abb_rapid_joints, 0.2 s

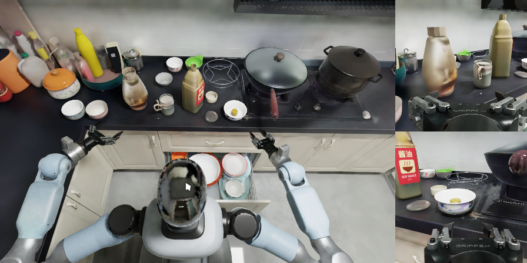R joints -130 26 105 129 83 -22 -5, 466 -345 59, 90 32 -29, 33 -94 0, 53. L joints 145 -29 -129 -122 -87 21 31, 426 344 137, 82 -52 -23, -54 -84 -2, 104. Camera -157 -27 980, 55 -2 -83, 1 -100 3
T_ROB_R: MoveAbsJ [-129.6,26.4,104.8,129.0,82.8,-22.1,-5.2], vmax, fine, tool0;
T_ROB_R: g_MoveTo 53.0;
T_ROB_L: MoveAbsJ [144.5,-28.6,-129.0,-121.6,-87.2,21.1,31.0], vmax, fine, tool0;
T_ROB_L: g_MoveTo 103.6;

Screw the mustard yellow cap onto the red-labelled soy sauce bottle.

T_ROB_R: MoveAbsJ [-128.1,19.2,105.5,129.0,88.6,-26.3,3.0], vmax, fine, tool0;
T_ROB_R: g_MoveTo 51.2;
T_ROB_L: MoveAbsJ [144.2,-25.2,-128.5,-123.9,-89.1,20.5,25.3], vmax, fine, tool0;
